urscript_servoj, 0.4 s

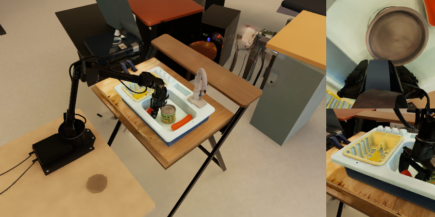R joints -22 18 7 5 73 11, 311 -112 53, -14 12 -98, -59 -81 -2, 47. Camera -89 -685 808, 43 54 -73, 78 -62 0
servoj([-0.3776, 0.3126, 0.1206, 0.0836, 1.2674, 0.1918])
rq_move(21)

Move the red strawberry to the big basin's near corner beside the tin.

servoj([-0.3887, 0.2640, -0.0689, 0.0651, 1.4965, 0.2083])
rq_move(14)
